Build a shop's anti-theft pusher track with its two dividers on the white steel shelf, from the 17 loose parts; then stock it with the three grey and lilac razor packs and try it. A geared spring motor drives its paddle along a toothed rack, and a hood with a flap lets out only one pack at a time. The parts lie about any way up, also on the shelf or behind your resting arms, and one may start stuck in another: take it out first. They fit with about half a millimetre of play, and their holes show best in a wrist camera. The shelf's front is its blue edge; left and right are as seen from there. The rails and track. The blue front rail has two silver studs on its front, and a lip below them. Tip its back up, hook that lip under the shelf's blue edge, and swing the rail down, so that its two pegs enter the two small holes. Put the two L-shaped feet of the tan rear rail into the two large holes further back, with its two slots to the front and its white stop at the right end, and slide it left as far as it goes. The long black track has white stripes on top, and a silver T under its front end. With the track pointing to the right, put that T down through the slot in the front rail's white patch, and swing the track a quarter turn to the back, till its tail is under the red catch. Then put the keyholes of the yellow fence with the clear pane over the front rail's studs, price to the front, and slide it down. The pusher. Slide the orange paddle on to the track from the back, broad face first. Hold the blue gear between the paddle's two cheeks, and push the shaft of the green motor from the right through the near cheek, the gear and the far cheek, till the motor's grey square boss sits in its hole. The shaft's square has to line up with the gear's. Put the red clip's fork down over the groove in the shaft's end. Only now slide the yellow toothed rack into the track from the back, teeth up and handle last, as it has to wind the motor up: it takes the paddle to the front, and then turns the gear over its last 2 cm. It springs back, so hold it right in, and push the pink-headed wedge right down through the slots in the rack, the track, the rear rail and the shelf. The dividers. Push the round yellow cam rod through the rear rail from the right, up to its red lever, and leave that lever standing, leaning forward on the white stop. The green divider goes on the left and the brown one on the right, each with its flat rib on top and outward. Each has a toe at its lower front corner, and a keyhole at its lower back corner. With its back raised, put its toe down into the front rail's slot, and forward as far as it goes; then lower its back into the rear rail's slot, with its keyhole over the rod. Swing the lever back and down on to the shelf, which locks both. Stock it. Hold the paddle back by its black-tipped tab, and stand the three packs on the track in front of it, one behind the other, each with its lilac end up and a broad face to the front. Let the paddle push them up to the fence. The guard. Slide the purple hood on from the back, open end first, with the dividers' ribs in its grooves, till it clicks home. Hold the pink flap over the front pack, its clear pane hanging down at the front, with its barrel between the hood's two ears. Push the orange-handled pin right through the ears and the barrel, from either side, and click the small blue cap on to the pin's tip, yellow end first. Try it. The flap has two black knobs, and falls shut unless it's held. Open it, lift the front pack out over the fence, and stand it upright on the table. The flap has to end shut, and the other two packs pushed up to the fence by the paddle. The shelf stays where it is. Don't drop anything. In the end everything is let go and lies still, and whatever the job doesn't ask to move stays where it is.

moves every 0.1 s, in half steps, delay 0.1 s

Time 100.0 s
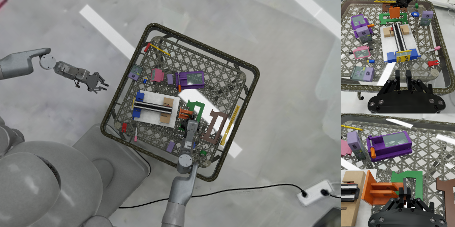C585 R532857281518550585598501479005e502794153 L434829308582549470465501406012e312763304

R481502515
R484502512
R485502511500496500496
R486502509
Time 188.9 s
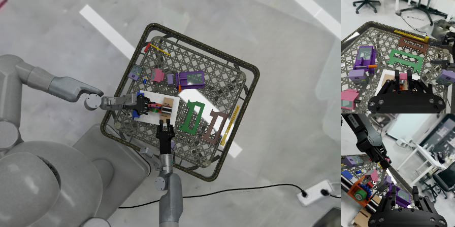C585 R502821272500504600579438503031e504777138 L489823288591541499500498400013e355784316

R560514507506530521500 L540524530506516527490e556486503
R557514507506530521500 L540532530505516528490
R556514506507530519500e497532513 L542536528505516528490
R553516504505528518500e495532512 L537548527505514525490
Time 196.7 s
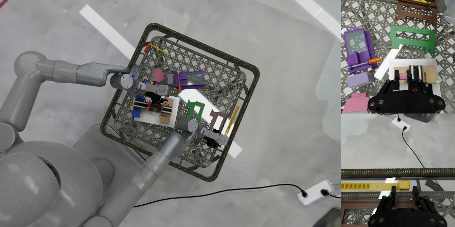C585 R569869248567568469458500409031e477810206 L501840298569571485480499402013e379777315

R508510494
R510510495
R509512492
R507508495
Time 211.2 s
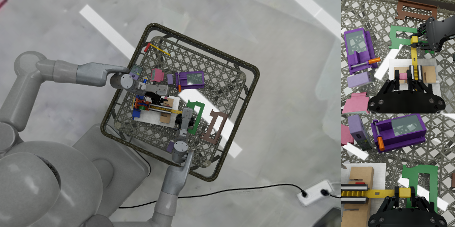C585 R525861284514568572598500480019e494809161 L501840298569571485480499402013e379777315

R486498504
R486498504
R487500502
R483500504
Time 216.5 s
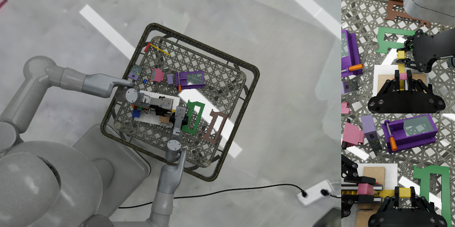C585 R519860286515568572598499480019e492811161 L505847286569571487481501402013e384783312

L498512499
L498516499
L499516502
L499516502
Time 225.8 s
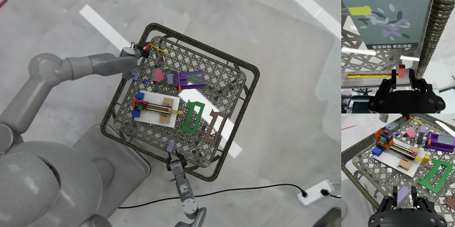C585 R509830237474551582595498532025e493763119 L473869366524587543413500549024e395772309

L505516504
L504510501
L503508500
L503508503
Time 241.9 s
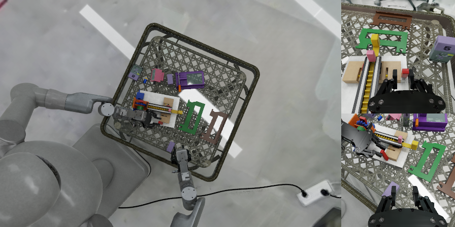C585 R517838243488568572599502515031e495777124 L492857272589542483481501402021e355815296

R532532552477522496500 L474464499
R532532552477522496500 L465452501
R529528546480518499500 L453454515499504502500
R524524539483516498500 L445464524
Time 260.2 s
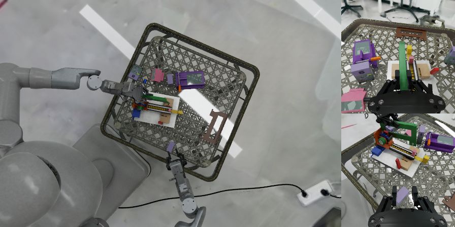C585 R509830237475552582595497531028e494762119 L484839299592534482481500402013e347794311

hold
hold
L499504502497500500507
L499508502
L500510503
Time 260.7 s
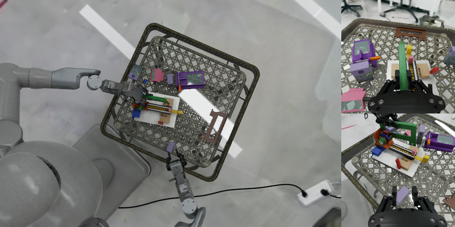C585 R509830237475552582595498531028e494762119 L484840299592534481481499402013e347794311

L500508500
L500508500
L500508497
L500506497
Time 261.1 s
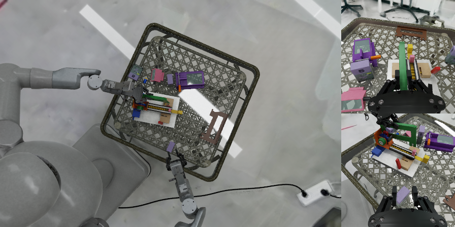C585 R509830237474552582595498531028e494762119 L484840299592534482481499402013e347795311

L498506496
L498506496
L498506496
L498506496
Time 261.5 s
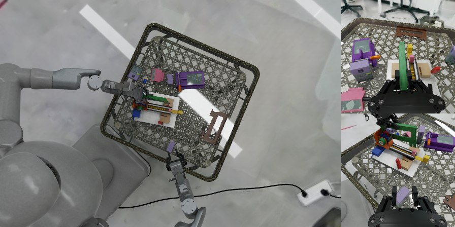C585 R509830237474552582595498531028e494762119 L484841299592533482481499402013e347795311

L497506495
L498510496
L498512499
L499512502
L499512502
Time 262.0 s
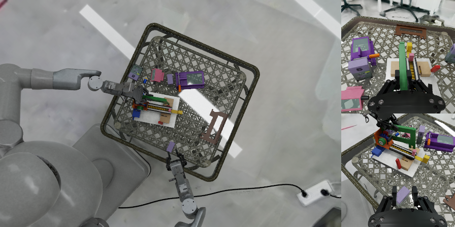C585 R509830237474552582595498531028e494762119 L484843298592534481481499402013e347796311

L500514500
L500516500
L500512500
L500504500
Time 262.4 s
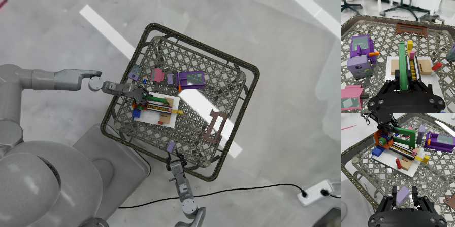C585 R509830237474552582595498531028e494762119 L484845299592534482481499402013e348796310

hold
hold
hold
L497500500500502500490
L494500500
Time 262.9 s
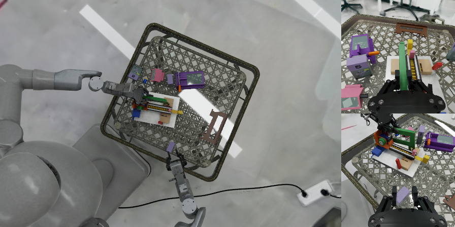C585 R509830237474552582595498531028e494762119 L484845298592534481480499402013e348796310

L493502502
L492502503
L492502503
L492502503
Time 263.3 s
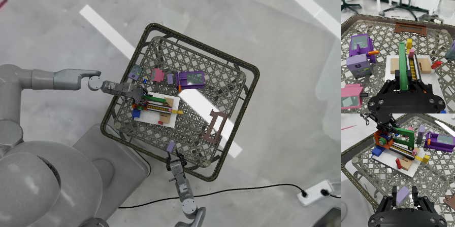C585 R509830237474552582595498531028e494762119 L483845299592534481480499402013e347796310

L493502502
L496502502
hold
hold
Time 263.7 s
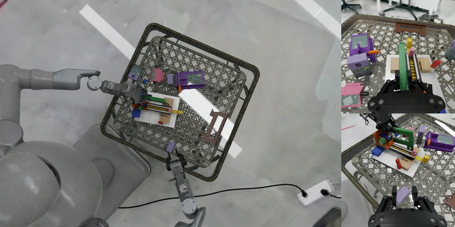C585 R509830237474552582595498531028e494762119 L482845299592534481480499402013e347796311

L502502501499500504490
L506504500499500507490
L507504498502500507490
L506504500502500507490
L506504500502500507490
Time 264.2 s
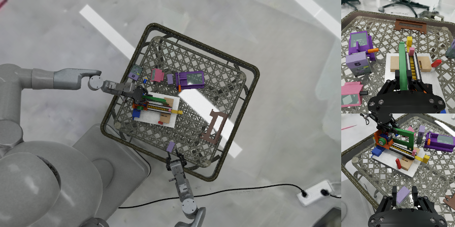C585 R509830237474552582595498531028e494762119 L483846299591538481480498402013e348796311

L507506498502500507490
L507506498501500508490
L507506498502500510490
L507506498502500510490
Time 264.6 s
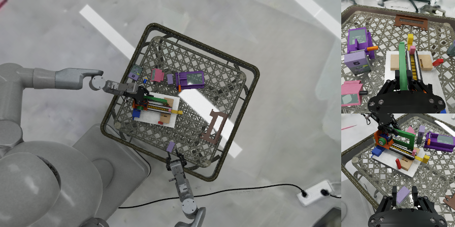C585 R509830237474552582595498531028e494762119 L484847298588543481480498402013e350795311

L507508498502500510490
L507508498502500510490
L506506500502500510490
L503504500
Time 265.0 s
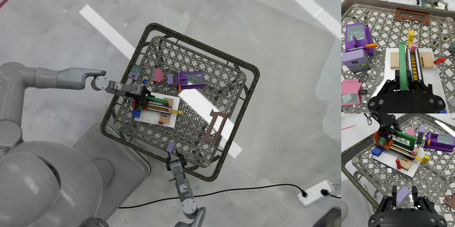C585 R509830237474552582595498531028e494762119 L485849298585550482480498402013e353794312

L503502500
hold
hold
hold
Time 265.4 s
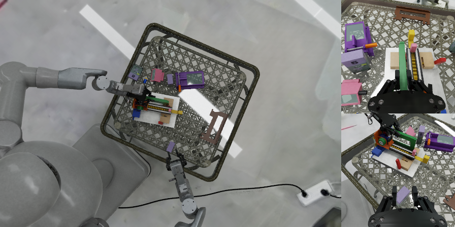C585 R509830237474552582595498531028e494762119 L486849298585550482480498402013e353794312

hold
R531508504489510501490 L499502502500500500514
R561516506479518503490 L499502502500500500509
R546506508487512499493 L500500500500500500507
R542514513486512498500
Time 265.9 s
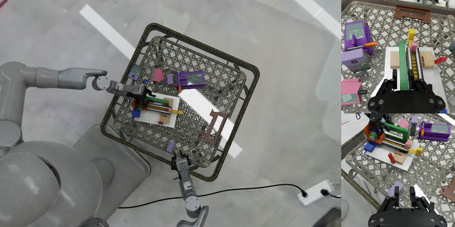C585 R516832238480559578597502523019e496761122 L486849298584551482480498402021e353794312

R556528515479520500500
R545518515486514498500
R545520515486512498500 L496488502
R556530517480518501500 L490480502
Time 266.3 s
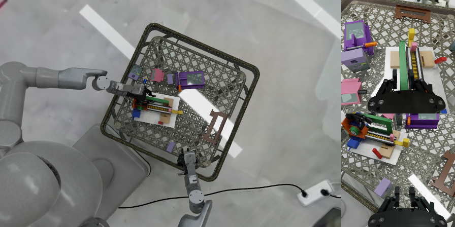C585 R525838240489568572599505511018e501759128 L485849298584551482480498402021e353794312

R544524517483514501500 L492480506
R542526516483514501500 L485466508
R555534516479518500500 L476450509
R545526515483514498500 L481454510
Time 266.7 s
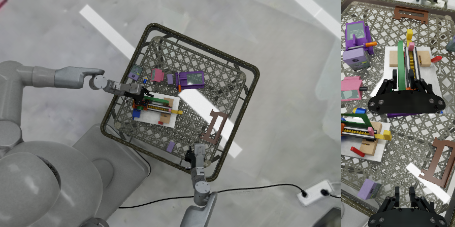C585 R534843242495576565600507499018e505758135 L482845298584551481480497402021e350792313

R539526516484512500500e517508544 L465464512501502498500
R548532515483516501500e519510554 L446466514501504498500
R544530517483516501500 L445468518
R543532514482514500500 L443474517503504497500
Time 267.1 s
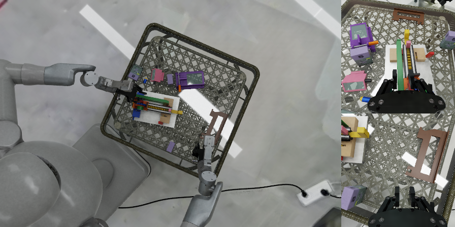C585 R544849245502584554599507486018e509758148 L473838300584551480478498402021e340786313

R548532518480516501500 L436476516503506497500
R545530518483514501500 L439482518501504498500
R545530521484514500500 L437484517501506498500
R549534516480518501500 L433484516501506498500
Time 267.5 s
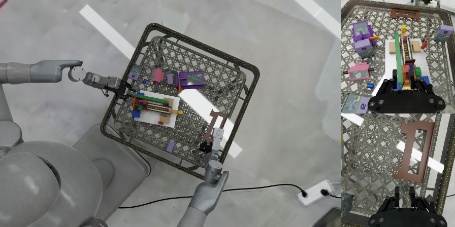C585 R552854247505590543597506476018e512759159 L462834302584550477474499403021e330781312

R544532517482516500500 L437486517501504498500
R544532520482514500500 L436488516501504498500
R545534518482516500500 L436488516503506500500
R540530519484514500500e486538586 L439490516
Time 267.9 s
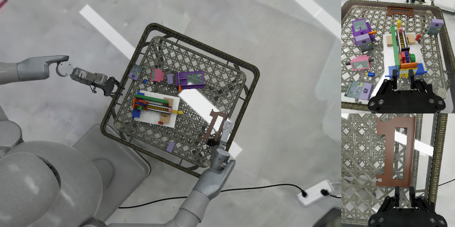C585 R563861251510595528593502462018e512763176 L448831305583549473469500405021e320774308

R522522511490508502500 L465492509
R508510507 L471494506500502500500
R503504500 L470492503498506499500
L468494509
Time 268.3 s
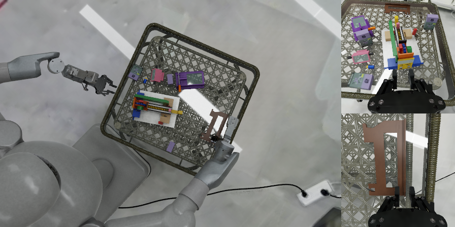C585 R565863252509597525591502459018e510767184 L441830306582549471467500406021e315771305

L475498510
L479498506503502500500
L482498503
L485498502
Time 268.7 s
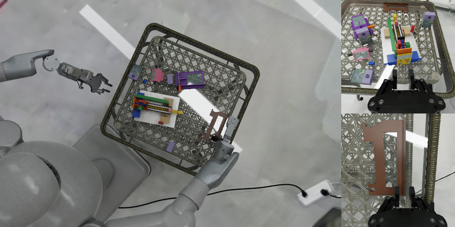C585 R566864252509597524591501459018e510767184 L436829308582549471466501406021e312768303

L485498502
L483498501
L487498502
L494498500
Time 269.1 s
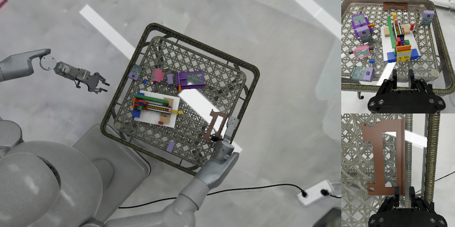C585 R566864252510597524591501459018e510767184 L434829308582549471466501406021e311767302

hold
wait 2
R503514505
R503526508498498499500
R499524507
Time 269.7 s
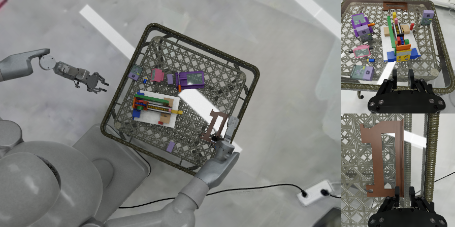C585 R567866253510597524591500459018e510768186 L434829308582549470466501406021e310767302

R499522504
R502520504
R500518503
R500514503
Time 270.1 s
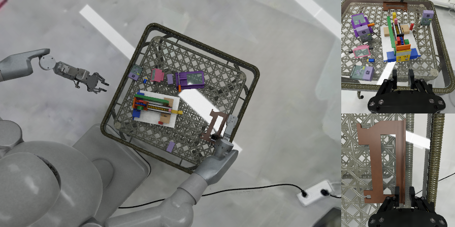C585 R567870254510597523591500460018e508772190 L433829308582549470466501406021e310767302

R502514501
R500516503
R499512502
R499510502
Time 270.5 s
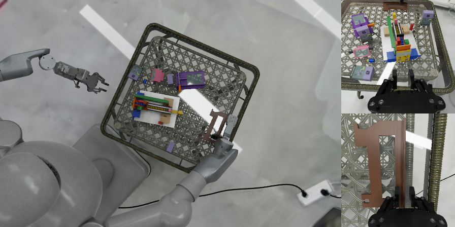C585 R567872254510597523591500460018e507774192 L434829308582549470466501406021e310767302

R500508500
R500506500500500500482
R500502500500500500482
R500500500500500500492
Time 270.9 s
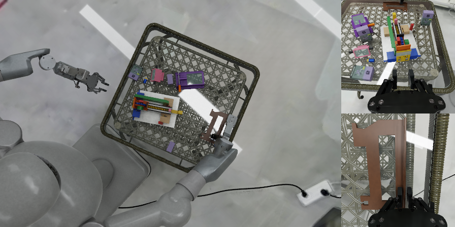C585 R567873254510597523591500459003e507774193 L434829308582549470466501406021e311767302

hold
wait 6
R495470503501498498498 L519462509489502506505
R490438505503496497498 L537424519477504512505
R474416520508486491498 L564402530474504512500
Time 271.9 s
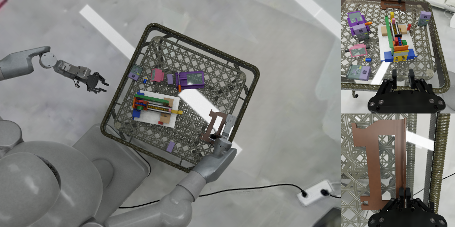C585 R566870254511597523592499461003e508772190 L435825308579551466465492407024e313768304

R457416534512476484498 L575408526471502515500
R441424544513470482498 L586412520471502515500
R443432541511470481498 L588416518473504513500
R450444533509474484498 L580430512475504510500
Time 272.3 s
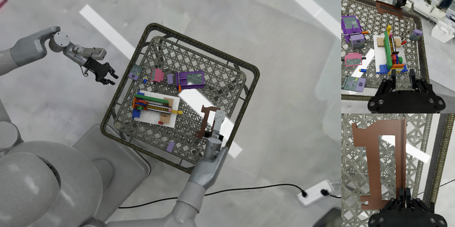C585 R556855261518593532597488479003e512760177 L451807313571551451466464413026e331772313

R458454527509478487498e502490464 L573442508479502508500
R464458527509482487498e501496469 L565452504481502510500
R459462525508482488498 L569466494482502511500
R458464527508478485498 L573478484484502510500
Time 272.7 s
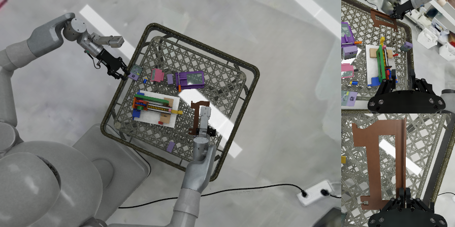C585 R549848266522590539598480491003e512758171 L462798314567549444468451419026e347773318

R465462525509480487498 L567486478488502508500
R459462525508480485498 L548502478495500503500
R455456530507476482498 L534514476
R463466524508482488498 L519516482
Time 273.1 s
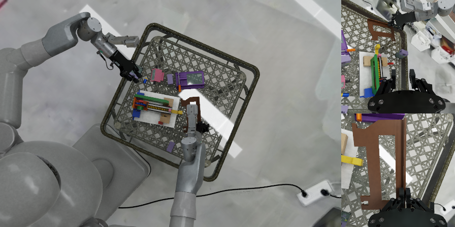C585 R539839272524584548595469507003e512755168 L474797310565547441470444423026e359773319

R466466521508482488498e501500487 L509506489
R458462527509478484498
R462472522506482490498
R465470522506482487498 Le500482503
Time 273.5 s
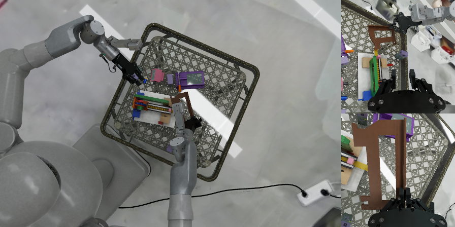C585 R531834277525580555590460517003e512754166 L475798308565547440470444423025e360773319

R458460527507478482498 Le500480503
R463468524506482490498 L498504506
R463468524508482488498 L499502504
R454464529509476484498
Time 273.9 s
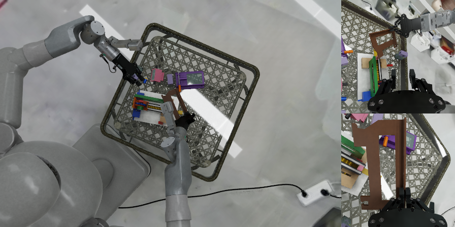C585 R525828281525575561584452526003e512752166 L475798308565547440469444423025e360772319

R461470524505482488498
R463470524505482488498
R454464529507476482498e499500504
R461472524506482487498e500502503 Le502484501
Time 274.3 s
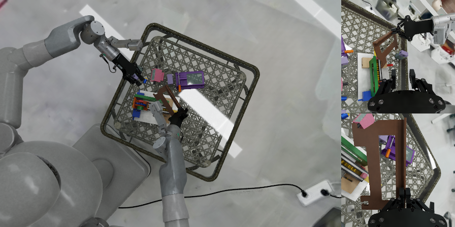C585 R516821287523569569571440536003e512750167 L475798308565547440469444423026e360771320

R459474523506482490498 Le500482503
R454466529509476484498
R462472522505482488498
R462472522505482488498
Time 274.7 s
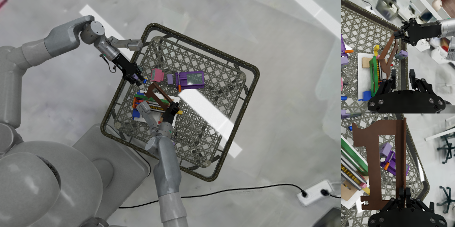C585 R508816291519564575561433542003e512749168 L475798308565547440469444423026e359769320

R454464529507476482498
R460472521506480487498
R464476519506484490498
R465474522506482487498
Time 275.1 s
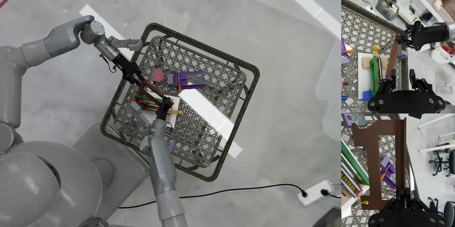C585 R502811295515560579550426546003e511747170 L475798308565547440470444423026e359769320

R461470524506480487498 Le502486501
R477482514504490493498e500502506 Le502486501
R481486510502492494498e502506504
R480488511502490494498
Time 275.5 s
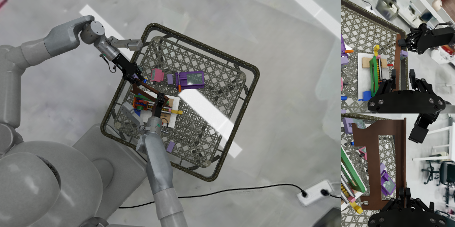C585 R496806299511556582539421548003e511745172 L475798308565547440470444423026e359768320

R480486511504490495498
R482486511504492495498
R486488509502494494498
R485488508501494496498
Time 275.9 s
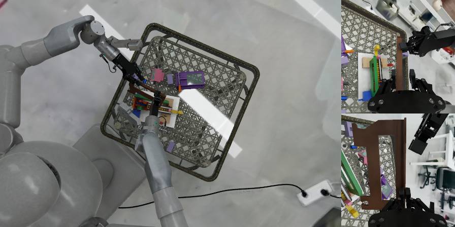C585 R493805301508554584534420549003e511745173 L475798308565547440470444423026e359768320

R486490507501494496498
R488488508504494495498
R489492506503494497498 Le502488501
R495494503 Le502488501
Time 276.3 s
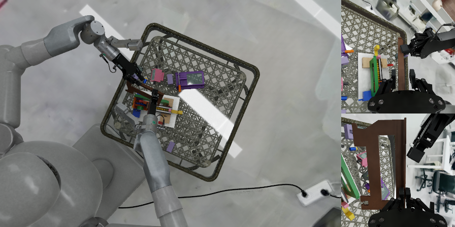C585 R490803302506553585530418549003e510744174 L475798308565547440469444423026e359767320

hold
hold
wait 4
L511508491496500502500
L519514482
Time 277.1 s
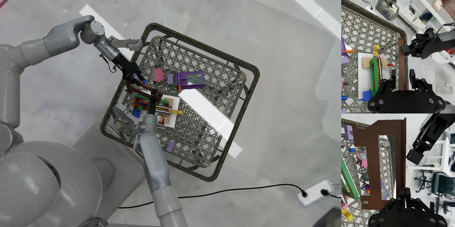C585 R490803302506553585529418549003e510744174 L476798308565547440470444423026e359766320

L514516481
L512510484496502502500
L512508484
L510508485
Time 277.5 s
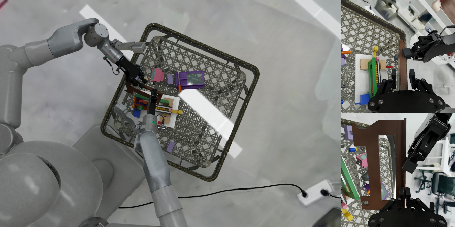C585 R490803302506553585529418549003e510744174 L479800305564546439470442424026e362767320

L511508488
L512506486
L510508485
L506504490
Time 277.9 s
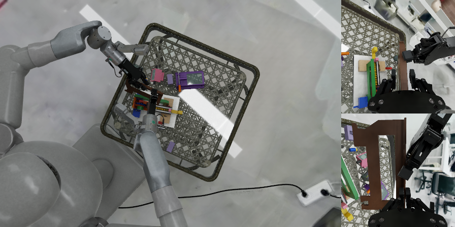C585 R490803302506553585529418549003e510744174 L481802304564546439471442424026e364768320

L506504490
L506504490
L505504491500500500475
L502500494500500500475
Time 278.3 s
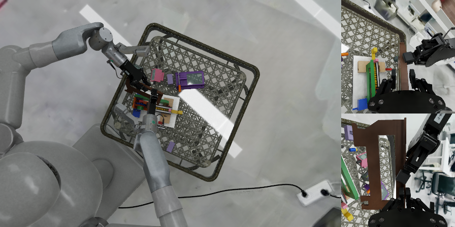C585 R490803302506553585529418549003e510744174 L481803303564546439471441424021e364769320

L501500496500500500485
L500502497500500500488
L498502499500500500488
L498502499500500500488
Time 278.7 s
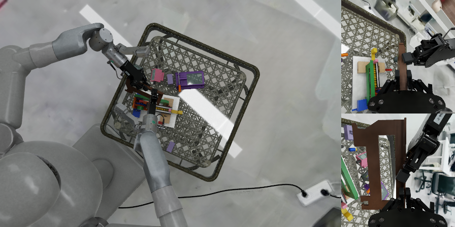C585 R490803302506553585529418549003e510744174 L482802302565546439471442424013e364769320

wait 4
R500500500500500500514
R500500500500500500512
R500500500500500500509
hold
